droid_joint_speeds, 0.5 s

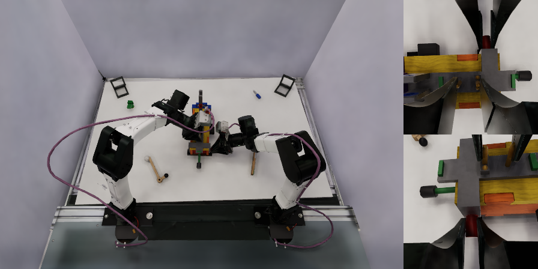R joints 22 100 43 12 -60 -36, 281 -49 57, 2 93 -35, 100 -5 -7, 16. L joints -31 106 81 -38 43 53, 315 11 116, -6 -76 -65, -100 7 0, 32. Camera -184 -1 961, 51 1 -86, 0 -100 -1

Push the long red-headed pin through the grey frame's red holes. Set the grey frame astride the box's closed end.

[0.01, 0.00, 0.00, 0.00, 0.00, 0.00, 0.62, 0.00, 0.00, 0.01, -0.02, -0.02, 0.00, 0.45]
